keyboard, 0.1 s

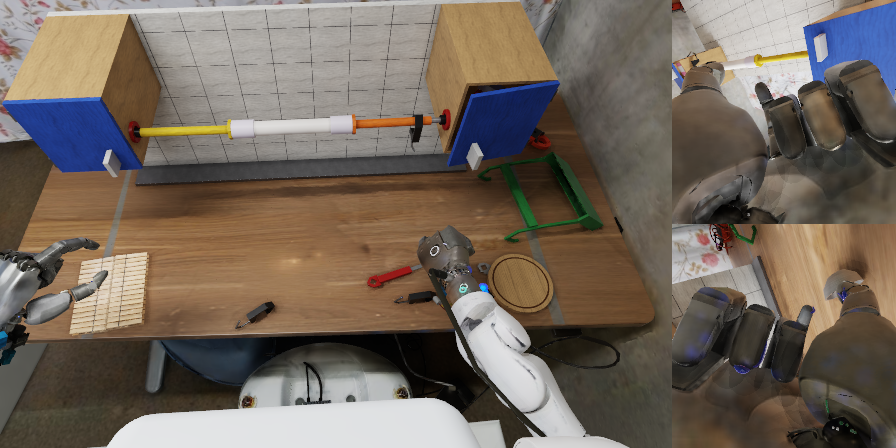R 228 807 411, 43 79 43, 30 32 -90, 32, tips -46 -144 240, -43 -184 240, -19 -147 138, 2 -149 134, 22 -156 126. L -388 616 308, 58 48 66, -19 -71 68, 35, tips -73 145 226, -73 190 227, -35 155 128, -17 158 123, 1 165 116. Camera 903, 0 85 52, 100 0 0

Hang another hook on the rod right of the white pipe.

R> a5 f5 s7 k3 e1 j1 z3 L> z2
